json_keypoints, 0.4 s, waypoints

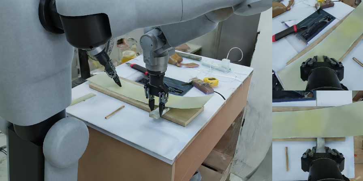R 363 -185 33, 7 -1 -100, -5 -100 1, 34. L 472 78 33, 34 -33 -88, -71 -71 -1, 24. Camera -416 -642 597, 72 51 -47, 58 -81 1
{"right": {"points": [354.1, -183.6, 152.4, 364.4, -158.0, 32.6, 361.6, -211.6, 32.9]}, "left": {"points": [430.5, 117.5, 138.2, 456.2, 62.0, 32.7, 487.2, 93.1, 33.0]}}

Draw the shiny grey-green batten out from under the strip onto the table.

{"right": {"points": [322.3, -189.7, 153.5, 331.0, -169.7, 33.8, 330.8, -209.7, 33.8]}, "left": {"points": [428.6, 119.3, 136.0, 452.7, 64.1, 29.8, 484.7, 96.2, 30.0]}}
